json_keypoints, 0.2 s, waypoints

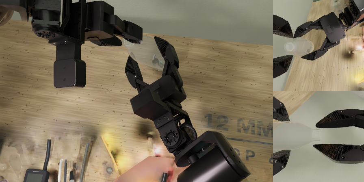R 622 -68 126, 96 26 -11, 28 -77 58, 65. L 592 -29 194, 23 -53 -81, 18 85 -50, 43. Camera 157 1 866, 43 -6 -90, -2 -100 6
{"right": {"points": [507.3, -100.1, 139.2, 610.3, -35.7, 101.1, 634.1, -101.1, 150.2]}, "left": {"points": [564.0, 34.7, 292.2, 597.6, -2.5, 178.7, 586.1, -55.6, 210.1]}}

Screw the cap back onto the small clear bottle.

{"right": {"points": [506.8, -100.7, 139.6, 611.7, -41.5, 105.4, 631.8, -96.9, 146.8]}, "left": {"points": [562.6, 41.1, 301.7, 596.4, 5.6, 187.6, 584.6, -49.1, 219.2]}}
